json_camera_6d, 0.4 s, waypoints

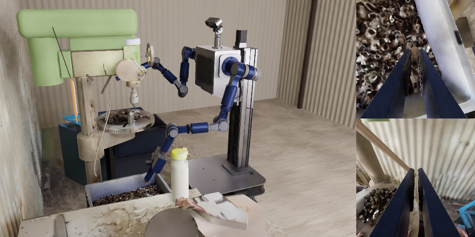R -409 -274 2136, -84 45 -31, -47 -31 83, 4. L -170 332 1735, -48 84 24, -11 -33 94, 9. Base. Camera 702, 0 -94 -34
{"right": {"position": [-0.409, -0.274, 2.136], "rotation": [-0.275, -0.840, -0.469, -0.474, -0.306, 0.826], "gripper": 0.004}, "left": {"position": [-0.170, 0.332, 1.735], "rotation": [-0.868, -0.424, -0.258, -0.115, -0.334, 0.936], "gripper": 0.009}, "base": [0.000, 0.000, 0.000]}

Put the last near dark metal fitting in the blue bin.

{"right": {"position": [-0.409, -0.274, 2.136], "rotation": [-0.274, -0.838, -0.472, -0.475, -0.309, 0.824], "gripper": 0.005}, "left": {"position": [-0.172, 0.355, 1.727], "rotation": [-0.862, -0.438, -0.256, -0.102, -0.344, 0.933], "gripper": 0.000}, "base": [-0.001, 0.000, 0.000]}
